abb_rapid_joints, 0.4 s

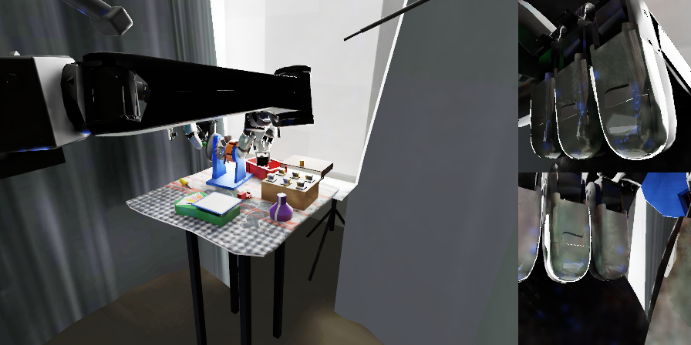R joints -13 -86 82 100 21 -135, 542 37 111, -14 92 -37, -99 -15 0, 26, tips 52 98 65, 58 50 72, 21 78 1, 33 77 -15, 45 76 -30. L joints 11 -57 78 -31 21 63, 484 167 128, -24 -78 -57, 97 -15 -20, 15, tips 28 -101 68, 31 -62 74, 12 -85 1, 27 -83 -11, 43 -81 -24. Camera -200 -564 416, 75 55 -37, 59 -81 0
T_ROB_R: MoveAbsJ [-13.1,-86.3,82.3,100.0,20.8,-135.1], vmax, fine, tool0;
T_ROB_R: g_MoveTo 25.6;
T_ROB_R: Set_thumb [52.3,98.5,65.4];
T_ROB_R: Set_index [58.0,50.1,72.3];
T_ROB_R: Set_middle [21.4,78.4,1.3];
T_ROB_R: Set_ring [33.1,76.6,-14.6];
T_ROB_R: Set_little [45.5,76.0,-30.3];
T_ROB_L: MoveAbsJ [10.8,-56.7,78.1,-31.1,20.9,63.4], vmax, fine, tool0;
T_ROB_L: g_MoveTo 14.7;
T_ROB_L: Set_thumb [27.9,-100.7,68.0];
T_ROB_L: Set_index [30.7,-61.9,73.7];
T_ROB_L: Set_middle [11.7,-84.8,1.1];
T_ROB_L: Set_ring [27.5,-83.1,-11.3];
T_ROB_L: Set_little [43.3,-81.2,-23.8];

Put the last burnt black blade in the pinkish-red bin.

T_ROB_R: MoveAbsJ [-14.0,-82.4,70.6,96.8,36.2,-128.8], vmax, fine, tool0;
T_ROB_R: g_MoveTo 0.0;
T_ROB_R: Set_thumb [52.1,98.6,65.5];
T_ROB_R: Set_index [58.0,50.4,72.2];
T_ROB_L: MoveAbsJ [11.1,-56.9,77.9,-32.5,20.7,64.2], vmax, fine, tool0;
T_ROB_L: g_MoveTo 0.0;
T_ROB_L: Set_index [30.7,-62.4,73.5];
